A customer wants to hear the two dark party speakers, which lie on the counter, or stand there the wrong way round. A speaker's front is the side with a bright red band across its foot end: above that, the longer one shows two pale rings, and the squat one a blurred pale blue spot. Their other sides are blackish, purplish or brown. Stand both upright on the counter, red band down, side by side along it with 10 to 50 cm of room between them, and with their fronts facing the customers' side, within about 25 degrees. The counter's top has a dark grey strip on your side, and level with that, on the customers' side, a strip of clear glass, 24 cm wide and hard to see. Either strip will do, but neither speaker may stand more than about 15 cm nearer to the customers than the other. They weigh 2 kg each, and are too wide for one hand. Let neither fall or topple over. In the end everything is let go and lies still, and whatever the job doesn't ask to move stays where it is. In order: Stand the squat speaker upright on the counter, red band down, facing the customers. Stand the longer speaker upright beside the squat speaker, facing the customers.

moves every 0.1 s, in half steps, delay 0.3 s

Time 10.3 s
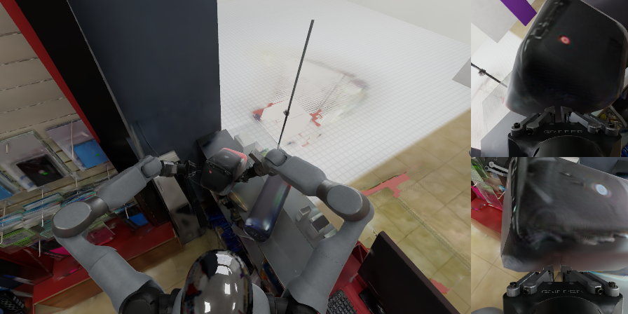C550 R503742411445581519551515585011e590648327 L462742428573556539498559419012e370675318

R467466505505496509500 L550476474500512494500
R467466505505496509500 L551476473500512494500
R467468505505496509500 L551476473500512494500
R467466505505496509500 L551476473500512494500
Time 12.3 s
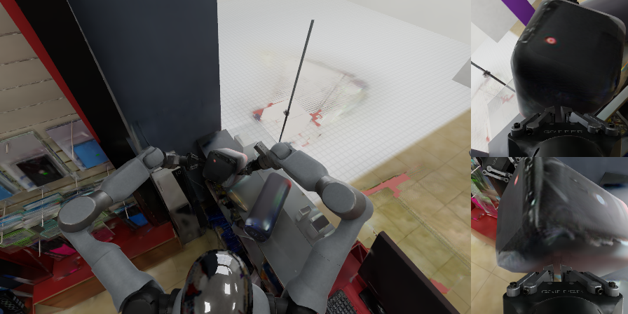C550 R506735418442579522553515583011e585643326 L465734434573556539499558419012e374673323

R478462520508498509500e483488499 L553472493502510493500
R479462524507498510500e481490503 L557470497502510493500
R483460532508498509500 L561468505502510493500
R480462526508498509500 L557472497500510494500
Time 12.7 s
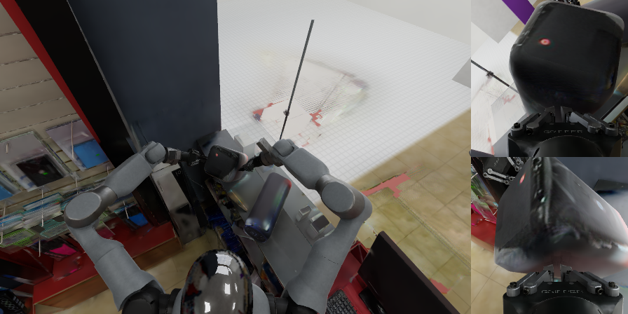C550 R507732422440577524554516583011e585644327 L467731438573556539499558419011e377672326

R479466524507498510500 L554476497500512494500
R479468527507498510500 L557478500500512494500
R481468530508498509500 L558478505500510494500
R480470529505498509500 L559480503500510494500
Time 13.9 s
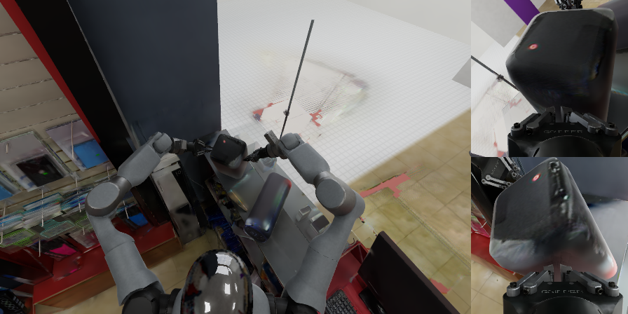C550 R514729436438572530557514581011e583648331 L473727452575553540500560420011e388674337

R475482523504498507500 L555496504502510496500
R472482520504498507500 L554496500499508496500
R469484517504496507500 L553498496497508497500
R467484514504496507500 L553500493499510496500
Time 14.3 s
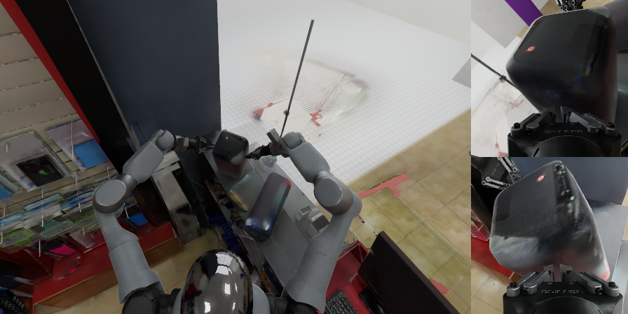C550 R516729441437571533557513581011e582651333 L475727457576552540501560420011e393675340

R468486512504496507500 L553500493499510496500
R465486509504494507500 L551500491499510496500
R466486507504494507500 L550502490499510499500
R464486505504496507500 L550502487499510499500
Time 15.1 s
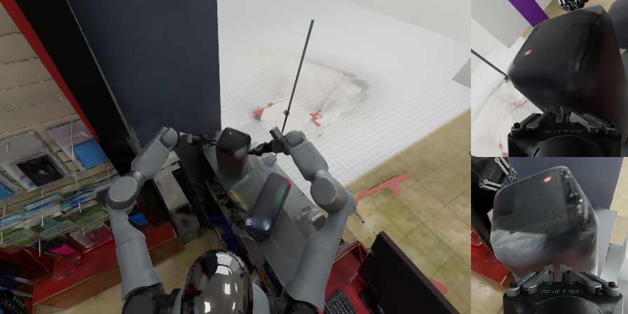C550 R519729449437569537559512580010e581655336 L478727464576550541503561421011e400678345

R463486501503494506500 L551502482500510497500
R463486501503494506500 L552504483499510499500
R463488501503494506500e498512507 L552504483499510499500
R462488502503494506500e498512507 L552504483497510497500
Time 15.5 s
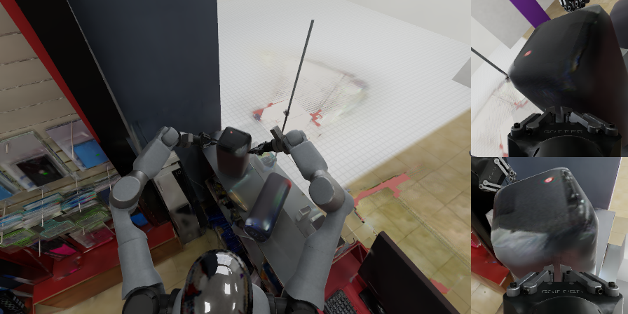C550 R520730450437568537559512580010e581657337 L479727466576550542504561421011e402679346

R463486501502496509500 L552504483497510497500
R465488499502496509500 L553504482497512497500
R463488498502494509500 L552506480497512497500
R462488499501494507500 L553506482497510497500
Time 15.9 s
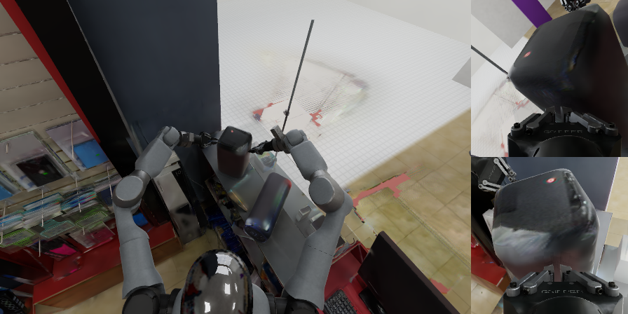C550 R521730452437568538560511580010e581659338 L480728468576549543504561421011e404680347

R461486495500494508500 L551504479499510499500
R461486492500494506500 L551504476499510499500
R461486492500494506500 L551504473499510499500
R461486492500494506500 L551504473499512499500
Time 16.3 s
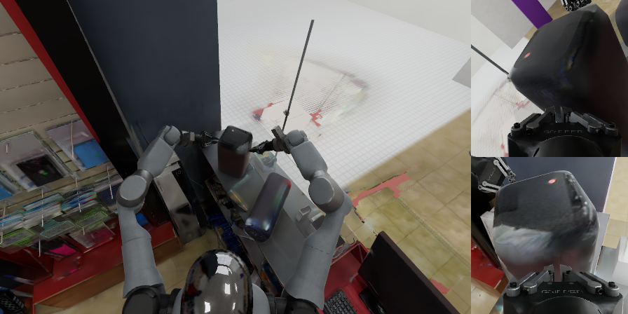C550 R521730454437567539560511579010e581660339 L480728469576549542504561421011e406681348

R459488491500494506500 L551504473497512497500
R459488491500494506500 L551504473497510497500
R461486492500494506500 L551504473497510497500
R461486492500494506500 L551504473499510499500
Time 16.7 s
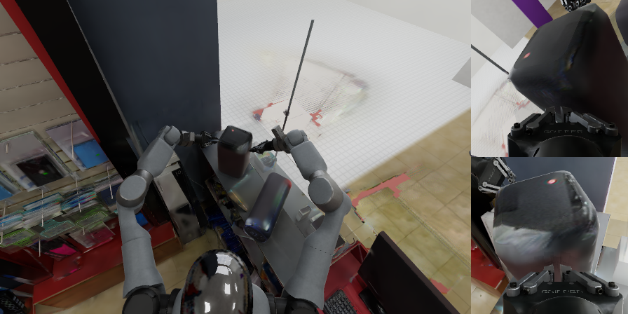C550 R521730454436567538560511579010e581660339 L480728469576549543504562422011e406681348

R459488491503494506500 L551504473499512499500
R459488491503494506500 L553504472497512497500
R461488489500494506500 L551504473496512498500
R461488489500494506500 L553504472496510498500
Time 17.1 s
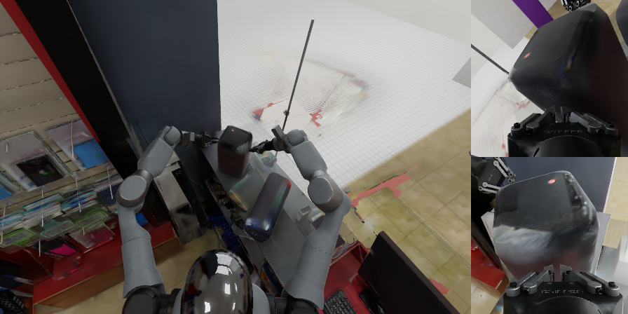C550 R521730454436567538560511579010e581661339 L480728469576549543504562422011e406681348

R459486491500494506500 L551504473499510499500
R459488491500494506500 L551504473499510499500
R459488491500494506500 L551504473499512499500
R459488491500494506500 L551504473497512497500
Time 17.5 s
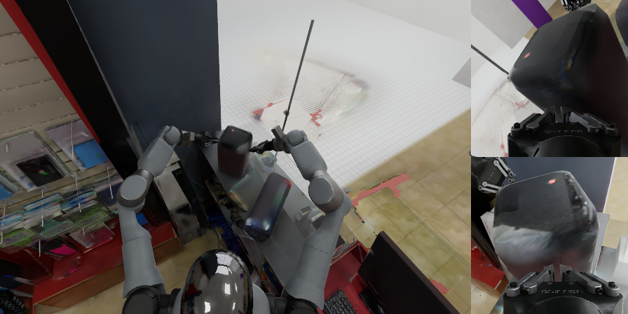C550 R521730454437567539560511579010e581660339 L480728469576549542504561421011e407681348

R459484491501494507500 L555500472497512497500
R458482492501494507500 L560498471497512497500
R456478493501494507500 L562492471499512496500
R455474495502494509500 L567488470499512496500
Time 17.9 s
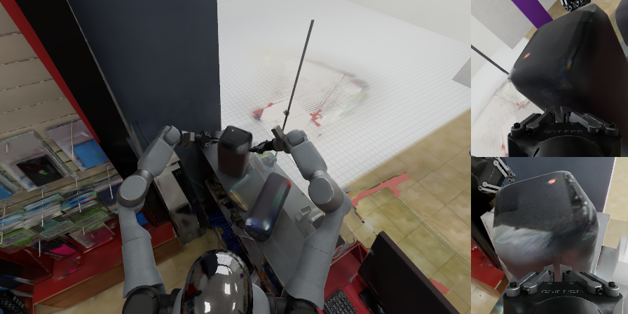C550 R521730454437567539560511579010e581660339 L480728469576549542504562421011e406681348

R453470496502494509500 L568484471500512494500
R452464497504494507500 L569478473502512493500
R450458499504492510500 L569470473500514492500
R450452499504492510500 L569464473499518493500
R453444499502492511500 L569456475498520491500
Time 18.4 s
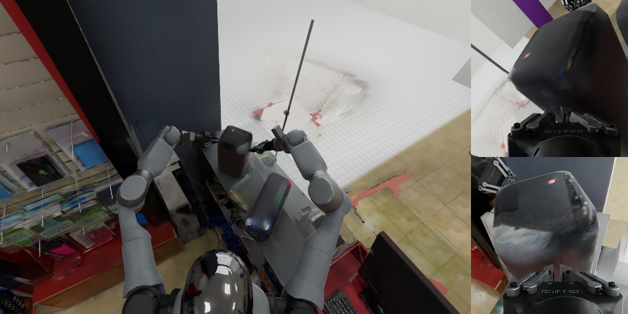C550 R521730454437567539560511579010e581660339 L480728470576549543505562421011e407681348

R450436499502490511500 L569448478499518490500
R455438489504490513500 L572444473501516489500
R459448475504490513500 L576444462502516487500
R476460473502494509500 L604432442499522484500e504482499
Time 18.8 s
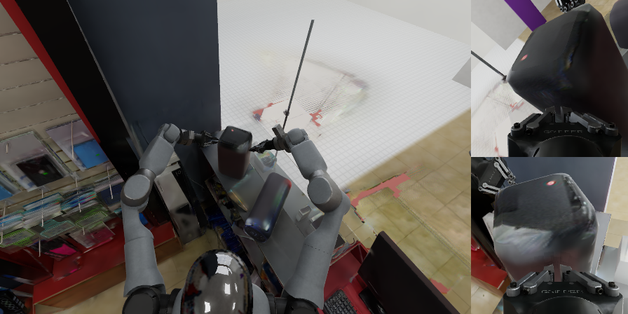C550 R521729454436567537559513579010e581661339 L480728468577551538501559419011e409682349

R488462478501496507500 L605434438498524486500
R463450477502492511500 L582444451499518487500
R459456469502490511500 L576452450502516487500
R466462466504492510500 L582452448502516487500
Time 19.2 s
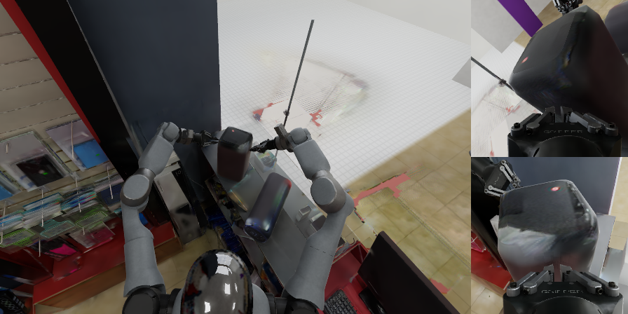C550 R522726451434566536558515580010e583659337 L481726465578551535498557418011e409681349

R468460467504492510500 L581456446501516489500
R469460469504492510500 L578460446502516490500
R469460474504492510500 L575462449502516490500
R469460477505492509500 L574462450502516490500
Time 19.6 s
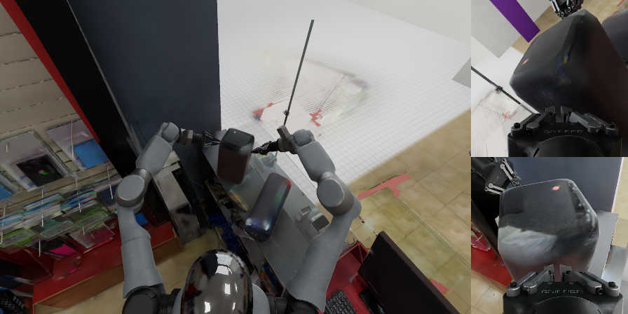C550 R524725446432565534557517581010e587657334 L483724461580550532497556417011e405679348

R467460481505492509500 L569462457502514490500
R466458483505494509500 L567462458502514490500
R468460483505494509500 L566462460502514490500
R468460483505492509500e513494488 L566460460502512490500
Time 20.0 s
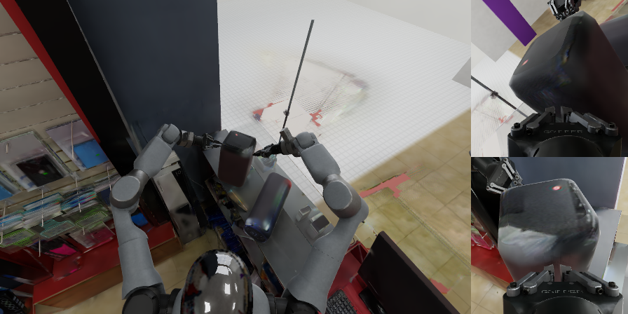C550 R526725442432565533556518581010e590655331 L485724456581550529495556417011e402678346

R468460486505492509500 L566460463503512492500
R463458485505494512500 L561460464503512492500
R460458485505494512500 L558462466502512490500
R458456489507494510500 L557462471502510490500
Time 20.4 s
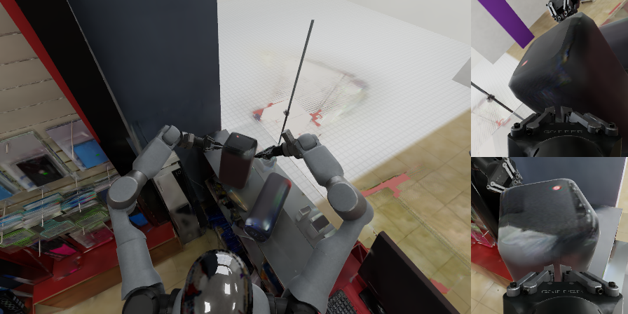C550 R528725439432565533555517581010e593654329 L487724453582550528494555417011e400678345

R459454494507494510500 L557460471502510490500
R461454492507492510500 L558460469502512490500
R462454491505492512500 L560460468502514490500
R462454488504492510500 L560460465502514490500
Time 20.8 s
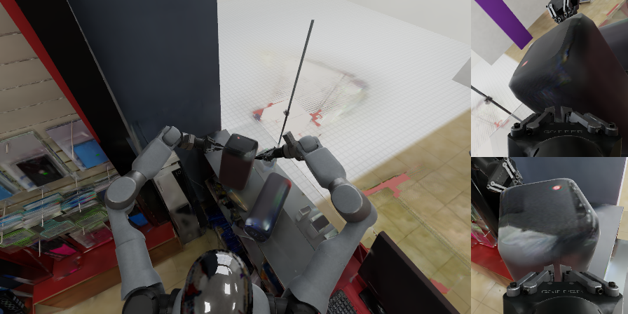C550 R528726437431565532555518581010e595654328 L487724451582550527494555417011e399677344

R464456487505494509500 L560456468502512490500
R464458487505494509500 L561456467502512490500
R467460487505494509500 L563456465503512489500
R467462487505492509500 L561458464503512489500
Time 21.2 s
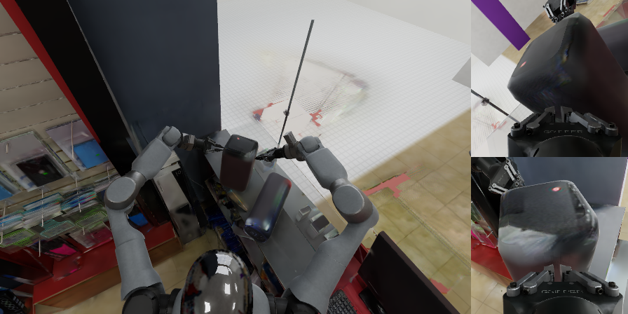C550 R528725436430564532555519582010e596654327 L487724450582551525492554416012e399677344

R468462488505494509500 L560458465502514490500
R466460493505494509500 L561458469502512490500
R465460497505494509500 L559456476503510489500
R465462497505494509500 L561454478503510489500
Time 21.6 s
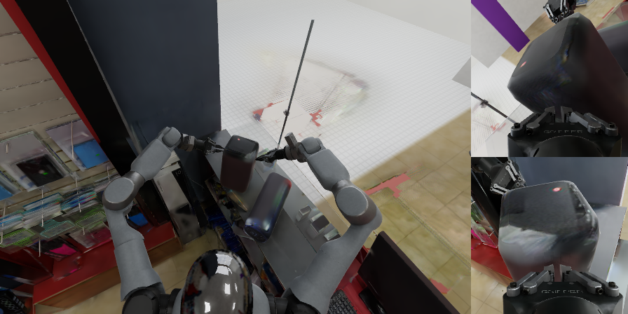C550 R529725434430564532554519582010e597654325 L488724448583550524492554416012e398677343

R465462497505494509500 L558456475502510490500
R463462498505494509500 L558456475502510490500
R463462498505494509500 L559456476503510489500
R465464497505494509500 L559456476503510489500
